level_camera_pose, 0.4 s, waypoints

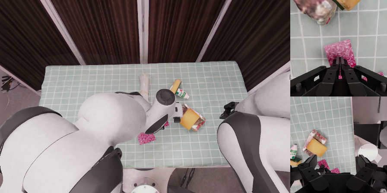R 273 575 124, -2 100 -2, -11 -3 -99, 85. L 81 865 238, 3 100 1, 1 1 -100, 1. Camera 886, 0 92 40, 100 0 0
R568644281498600498489497401085 L520716310503600501501501400001

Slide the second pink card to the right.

R568648287492600499487498401085 L520706310504600499505499400015
